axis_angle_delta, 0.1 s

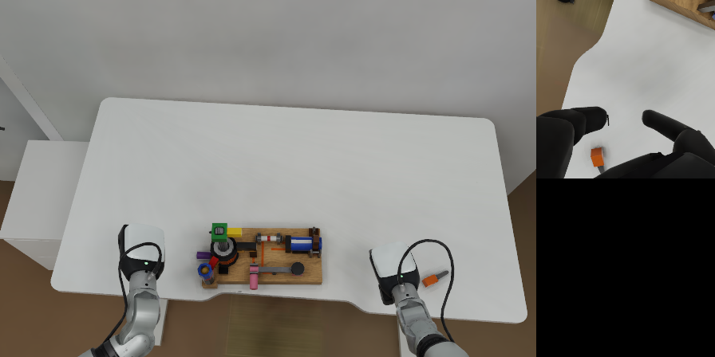R 301 -292 98, 17 -3 -99, 94 31 15, 33, tips -11 87 192, -12 137 196, -17 98 120, -37 101 116, -58 103 121. L 336 249 169, 34 37 -86, 94 -17 30, 34, tips -6 79 199, -5 128 203, 5 92 124, 26 97 121, 46 101 126. Camera -3 -30 1193, 45 0 -89, 0 -100 0

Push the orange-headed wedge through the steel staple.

right position: -0.3 -4.5 -0.5; rotation: -0.98 -0.11 0.17 12.3; gripper: 4.0; thumb: 0.0 0.0 0.0
left position: 0.0 0.0 0.0; gripper: 3.9; thumb: 0.0 0.0 0.0; index: 0.0 0.0 0.0
